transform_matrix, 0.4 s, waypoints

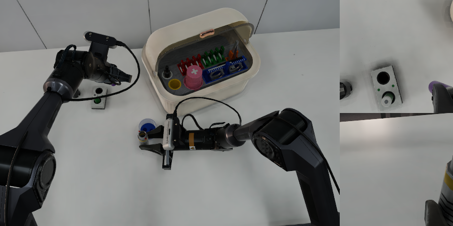R 317 83 82, 17 95 -26, 98 -18 -1, 29. L 496 164 184, 45 -16 -88, -37 -93 -2, 16. Camera 9 43 896, 43 -5 -90, -11 -99 0
right matrix: 0.053 0.984 0.168 0.317 0.257 -0.176 0.950 0.083 0.965 -0.007 -0.263 0.082; gripper: 0.029
left matrix: 0.809 -0.373 0.454 0.496 -0.337 -0.927 -0.162 0.164 0.481 -0.022 -0.876 0.184; gripper: 0.016

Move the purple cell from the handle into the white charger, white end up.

right gripper: 0.019
left matrix: 0.877 -0.230 0.421 0.537 -0.209 -0.973 -0.096 0.228 0.432 -0.004 -0.902 0.113; gripper: 0.011
